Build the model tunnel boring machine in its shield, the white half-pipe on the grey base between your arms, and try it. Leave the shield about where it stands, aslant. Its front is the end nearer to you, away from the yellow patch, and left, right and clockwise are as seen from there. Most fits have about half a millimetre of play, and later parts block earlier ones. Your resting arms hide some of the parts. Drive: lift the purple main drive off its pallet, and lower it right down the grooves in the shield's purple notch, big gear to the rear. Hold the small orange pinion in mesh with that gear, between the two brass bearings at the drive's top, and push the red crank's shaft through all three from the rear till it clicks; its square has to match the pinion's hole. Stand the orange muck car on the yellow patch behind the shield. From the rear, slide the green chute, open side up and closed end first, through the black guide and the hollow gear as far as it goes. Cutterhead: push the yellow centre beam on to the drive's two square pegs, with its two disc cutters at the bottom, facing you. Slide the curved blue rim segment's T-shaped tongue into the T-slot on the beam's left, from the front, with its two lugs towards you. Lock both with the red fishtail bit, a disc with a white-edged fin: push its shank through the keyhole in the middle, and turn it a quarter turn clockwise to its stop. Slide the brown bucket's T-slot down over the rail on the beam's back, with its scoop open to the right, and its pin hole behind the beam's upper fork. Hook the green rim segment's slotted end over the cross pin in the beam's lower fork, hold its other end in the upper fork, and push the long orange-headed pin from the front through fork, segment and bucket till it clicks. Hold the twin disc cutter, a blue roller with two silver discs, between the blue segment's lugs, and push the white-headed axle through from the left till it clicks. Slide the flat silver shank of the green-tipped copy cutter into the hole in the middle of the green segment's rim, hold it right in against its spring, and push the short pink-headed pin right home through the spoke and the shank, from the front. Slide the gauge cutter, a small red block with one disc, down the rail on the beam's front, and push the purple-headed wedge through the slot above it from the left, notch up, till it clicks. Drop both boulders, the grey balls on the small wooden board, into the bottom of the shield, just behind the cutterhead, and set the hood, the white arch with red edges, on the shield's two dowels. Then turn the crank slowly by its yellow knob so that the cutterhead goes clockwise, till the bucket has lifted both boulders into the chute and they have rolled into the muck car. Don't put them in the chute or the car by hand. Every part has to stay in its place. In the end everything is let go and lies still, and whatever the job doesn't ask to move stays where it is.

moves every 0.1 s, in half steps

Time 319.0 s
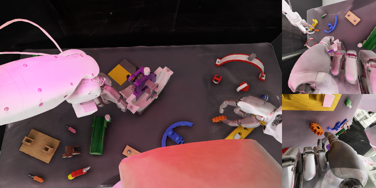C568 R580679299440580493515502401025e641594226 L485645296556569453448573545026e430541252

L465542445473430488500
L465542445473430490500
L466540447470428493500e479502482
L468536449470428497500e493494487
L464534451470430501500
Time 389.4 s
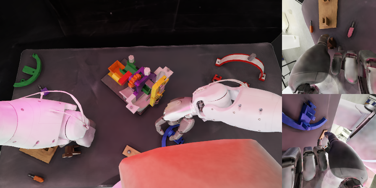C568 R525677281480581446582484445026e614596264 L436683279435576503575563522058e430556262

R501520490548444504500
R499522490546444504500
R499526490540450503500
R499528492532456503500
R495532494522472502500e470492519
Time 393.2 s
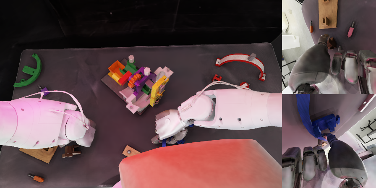C568 R523687278495596472598500482013e601588273 L436683279435576503575563522058e430556262

R496466502468536499490
R496474502462542501490
R498480502460544503490
R498482502460544503490
R496484504458546502490
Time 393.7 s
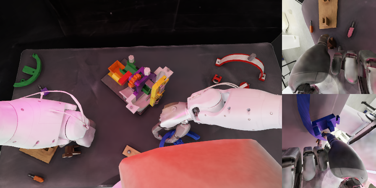C568 R521680278476580445583488446013e608591269 L436683279435576503575563522058e430556262

R495484506453550504490
R496484504451550506490
R496488504449552506490
R494490503447552505490
R496490504445550505490
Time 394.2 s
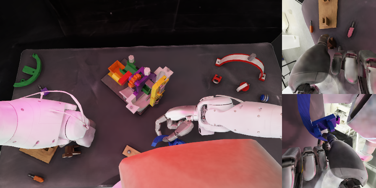C568 R520676280441547434551459425013e615598263 L436683279435576503575563522058e430556262

R497492506445550507490
R497494506445550507490
R497494506443548507490
R497494506443546509490
R495494508443544511490
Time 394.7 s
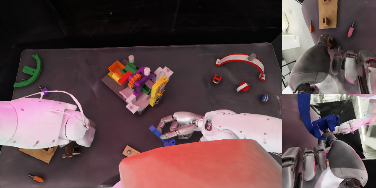C568 R518674282411509455523423441013e622604256 L436683279435576503575563522058e430556262

R495494510447542509490
R497496508449540510490
R497496508449540510490
R497498510449538510490
R495500510449536510490
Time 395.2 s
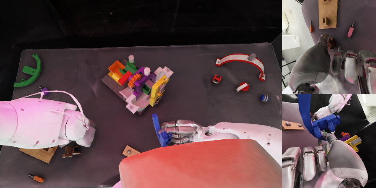C568 R517673285401486493515404478013e625608250 L436683279435576503575563522058e430556262

R495502508449536510490
R495502508445538511490
R495504510441538511490
R495504512441538511490
R495502514441538513490
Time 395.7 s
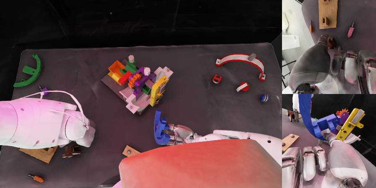C568 R516673289409485538526407525013e626612247 L436683279435576503575563522058e430556262

R493502515441538513490
R492504517443538511490
R488504517445536511490
R484504519445534511490
R480502520449530510490
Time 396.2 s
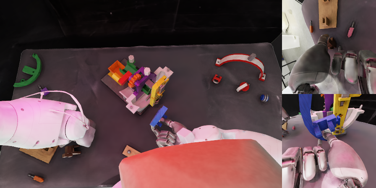C568 R513674294429507571550434556013e623617247 L436683279435576503575563522058e430556262

R478500524455528506490
R471500528472516504490
R467500529488506501490
R483500517
R494498503
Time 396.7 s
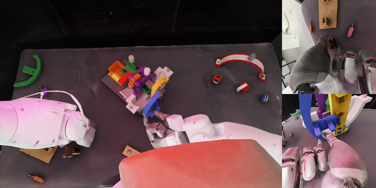C568 R508674300437519576558446561013e617620251 L436683279435576503575563522058e430556262

hold
hold
R498500500502500500490
R498500500506500501490
R496500502
R496500502
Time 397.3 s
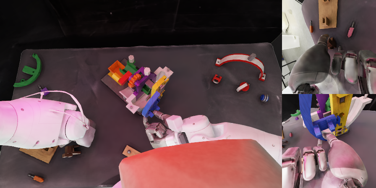C568 R507674300437517576558445560013e617620251 L436683279435576503575563522058e430556262

R496500502
R496500502
R498498502
R498500504
R496500504
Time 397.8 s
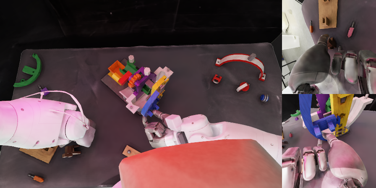C568 R506675301438517576558445560013e616621252 L436683279435576503575563522058e430556262

R496498502
R496500504
R495500508
R498498504
R498498502
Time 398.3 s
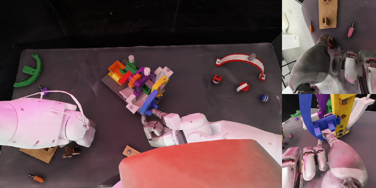C568 R505674302437517576558445560013e615621252 L436683279435576503575563522058e430556262

R495500506
R494500505
R494500505
R494500505
R496500504
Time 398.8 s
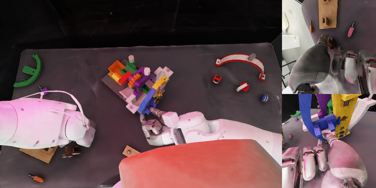C568 R504674303437517576558445560013e614621253 L436683279435576503575563522058e430556262

R496500504
R496500504
R498500502
R498500502
R500500500
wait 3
R500500500500500500514
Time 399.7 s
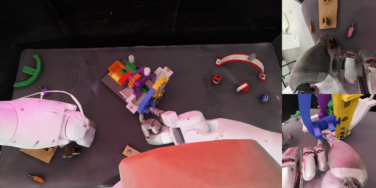C568 R504675304437517576558445560013e613621253 L436683279435576503575563522058e430556262

hold
R500498498500500500512
R500496498
R514494483
R527492468
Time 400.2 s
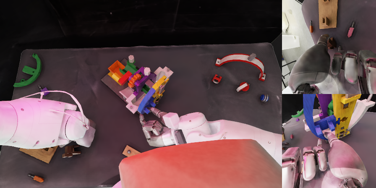C568 R505673301437517576558445560022e615621252 L436683279435576503575563522058e430556262

R552498478500520504500
R571502490499538508500
R584508509499554512500
R590510530499566514500
R591512534497568516500
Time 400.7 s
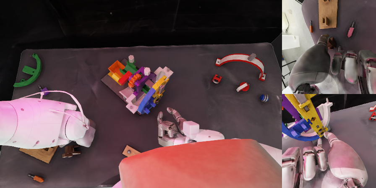C568 R526674304477512596584452526022e623623241 L436683279435576503575563522058e430556262

R591510536497568516500
R593510536496568518500
R591510536496566520500
R591510534496564520500
R594510532496564522500
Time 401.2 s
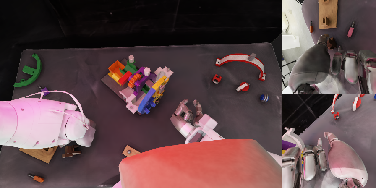C568 R552676314537516592590469469022e623628235 L436683279435576503575563522058e430556262

R596508530496562524500
R596506530496558526500
R600508531498556528500e501504492
R602510529498554528500e499508486
R606510529498550528500
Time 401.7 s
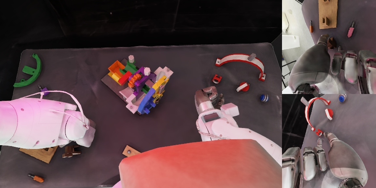C568 R580678323573533560566488426022e622631231 L436683279435576503575563522058e430556262

R606512527500546528500
R594514524500536524500
R582518521500528522500e483530464
R561520517501516514500e477536466
R541528510499508508500
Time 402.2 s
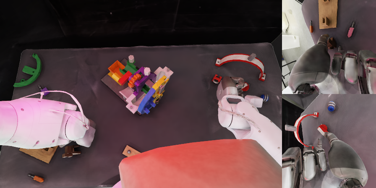C568 R602683329579548540546499411022e619636225 L436683279435576503575563522058e430556262

R518516506
R502504502
hold
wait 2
R506508503 L500504496
R511514507 L501506490
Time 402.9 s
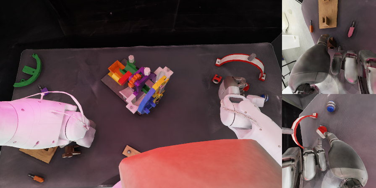C568 R604685330578548539545499411022e618637224 L436683278435576503575563522058e431556262

R513512507 L499506490
R511512507e475524484 L499506492
R509510507e470530481 L501506494e517498510
R504514500 L501504494e519496510
R506508503 L500502496
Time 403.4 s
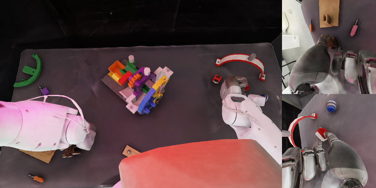C568 R607688332578548539545499411022e615641223 L436684276435576503575563522058e433556263

R504504502 L500502496
Re481516488
Re481516488
R498504498
hold
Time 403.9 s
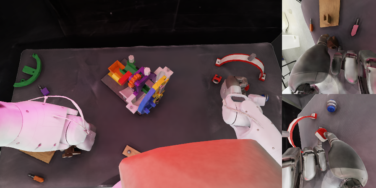C568 R607688332578548539545499411022e612643221 L436685276435576503575563522058e433556263

R500502500502500502490 L500500500500500500491
R502502498502500502490 L498500498500500500491
R500504498500500500491 L498500498500500500490
R500502500500500500495e483514492 L500500500500500500494e515496507
R502502500500500500492e479516490 L500500498500500500492e517496508
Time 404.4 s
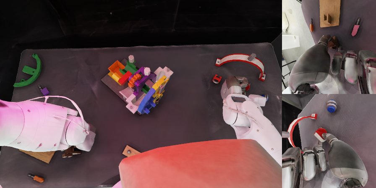C568 R607688332578548539545500411010e611644220 L436685275435576503574563522047e434556264

R500504498500500500493 L500500498500500500492
R500502498500500500493 L500500498500500500492
hold
hold
hold
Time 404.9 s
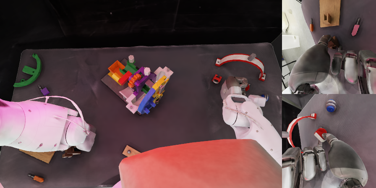C568 R607688332578548539545500411010e610644220 L436685275435576503575563522047e434556264

hold
hold
hold
R494480497500496496493
R488460495501492492493
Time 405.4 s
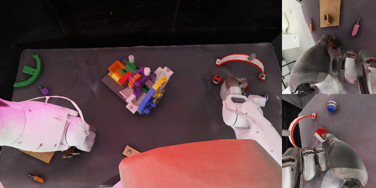C568 R606686331578547541547499412010e611643219 L436685275435576503574563522047e435555264

R469454487502474474493
R450460480504456458493
R436468472502448452493
R430472470502446450493
R430476470505444448493
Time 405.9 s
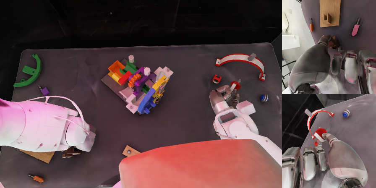C568 R590677325565515574575475439010e622636216 L436685275435576503574563522047e435555264

R430480472505444448493
R430478472505444448493
R428478470505444448493
R428480470506444448493
R426480470506444448493
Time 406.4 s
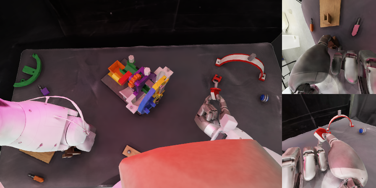C568 R570672316517490598575437480010e630627217 L436685275435576503574563522047e435555264

R426480470507446446493
R424480469509446447493
R424482469511448447493
R422482469511450445493
R418480471511452445493
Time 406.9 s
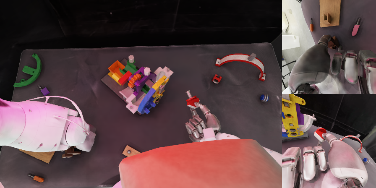C568 R548667307461488591536407503010e631623222 L436685275435576503574563522047e435555264

R414478472511452445493
R419480483510460451493
R426484492510468459493
R443488507506482476493
R458492520503494492493e468528523
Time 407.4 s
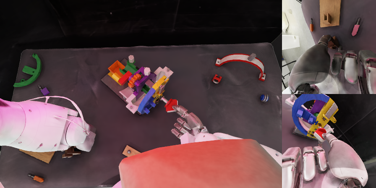C568 R530664305435502576499400501010e626626231 L436685275435576503574563522047e435555264

R477496514e481520508
R492498501
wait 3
R498498502
R498498504500504502493
hold
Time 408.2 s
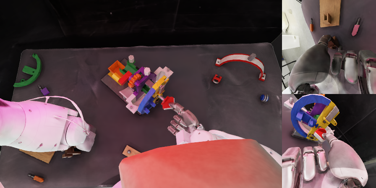C568 R528663307435501576499400501010e623629232 L436685275435576503574563522047e435555264

R498502500
R498500502
R496500502
R496500504
R498500504
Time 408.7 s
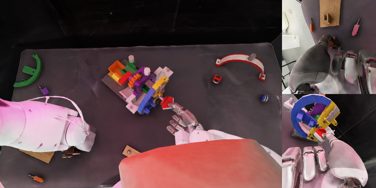C568 R527663307435501576499400501010e622630232 L436685275435576503574563522047e435555264

R498500504e493512493
R496500504e493512491
R496500502
R496500504
R496500504
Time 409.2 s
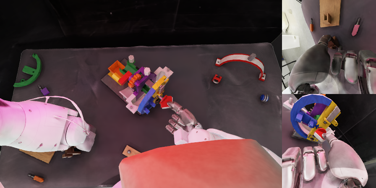C568 R526664308436501576499400501010e621631232 L436685275435576503574563522047e435555264

R495498506
R494498505
R494500505
R494500505
R494498505
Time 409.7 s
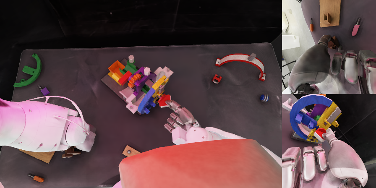C568 R525663309436501576499400501010e620632233 L436685275435576503574563522047e435555264

R494498505
R494500505
R500500500
R500500500
hold
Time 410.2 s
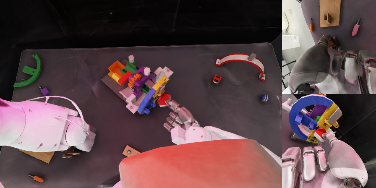C568 R525663309435502576499400501010e619632233 L436685275435576503574563522047e435555264

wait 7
R500498502
R498498502
hold
R498500502
R498500504
R498500504
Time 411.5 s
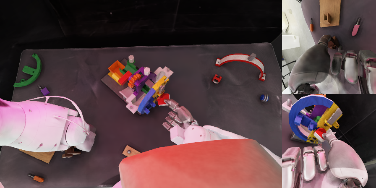C568 R524663310436501577500400501010e619633234 L436685275435576503574563522047e435555264

R496500504e492510495
R494500505e490512495
R494500503
R496500504
R496500504
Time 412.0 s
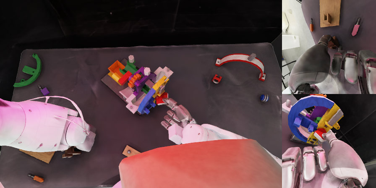C568 R523663311436501577500400501010e617634234 L436685275435576503574563522047e435555264

R496500504
R498500504
R500500500
R500500500
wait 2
R500500500489500511493
R500500500478500520493
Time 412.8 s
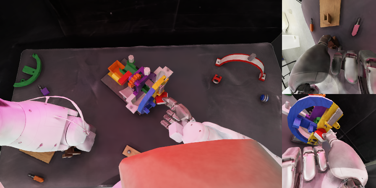C568 R522663312436502576505400507010e617634234 L436685275435576503574563522047e435555264

R500500498476500522493
R500500498476500524493
R500500500476500524493e517478512
R500500500476498522493e519474516
R502500502476498522493
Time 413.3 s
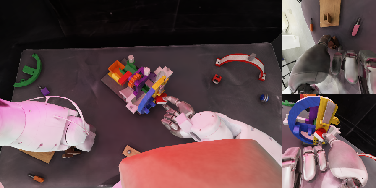C568 R522664312434506575526408530010e620630235 L436685275435576503574563522047e435555264

R502500500476500524493
R500500500476500522493
R500502500476500522493e513476515
R500500500476500524493e515472517
R502498500476500522493
